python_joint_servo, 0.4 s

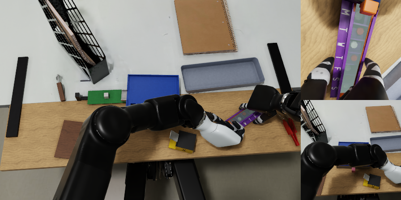R joints -84 -51 128 18 -7 -9 -9, 480 -276 10, 11 11 -99, 70 70 16, 53, tips 10 32 210, 15 99 204, -3 54 137, -25 64 135, -47 75 135. L joints -86 1 -107 38 106 4 46, 412 -191 56, 42 -47 -77, -85 -50 -16, 29, tips 8 50 190, 16 132 185, 25 88 133, 47 95 126, 69 106 120. Camera 119 51 891, 42 0 -91, -1 -100 0
right.servo_j([-1.468, -0.882, 2.234, 0.320, -0.121, -0.152, -0.149])
right.gripper.move(0.053)
right.move_thumb(0.010, 0.032, 0.210)
right.move_index(0.015, 0.099, 0.204)
right.move_middle(-0.003, 0.054, 0.137)
right.move_ring(-0.025, 0.064, 0.135)
right.move_little(-0.047, 0.075, 0.135)
left.servo_j([-1.500, 0.015, -1.868, 0.666, 1.856, 0.061, 0.801])
left.gripper.move(0.029)
left.move_thumb(0.008, 0.050, 0.190)
left.move_index(0.016, 0.132, 0.185)
left.move_middle(0.025, 0.088, 0.133)
left.move_ring(0.047, 0.095, 0.126)
left.move_little(0.069, 0.106, 0.120)

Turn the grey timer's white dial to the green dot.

right.servo_j([-1.465, -0.886, 2.231, 0.328, -0.127, -0.161, -0.165])
right.gripper.move(0.057)
right.move_thumb(0.010, 0.033, 0.210)
left.servo_j([-1.477, -0.061, -1.908, 0.886, 1.948, 0.226, 1.022])
left.gripper.move(0.026)
